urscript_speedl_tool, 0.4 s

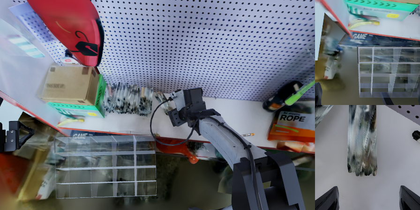R 85 642 316, -28 82 49, 87 1 49, 66. L -396 408 138, -1 89 45, 100 -1 5, 98. Camera 706, 0 88 48, 100 0 0

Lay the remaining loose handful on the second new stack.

speedl(in_tool([-0.002, 0.002, 0.001, -0.01, 0.00, 0.01]), a=5) # right
rq_move(87) # right
speedl(in_tool([0.000, 0.000, 0.000, 0.00, 0.00, 0.00]), a=5) # left
rq_move(0) # left
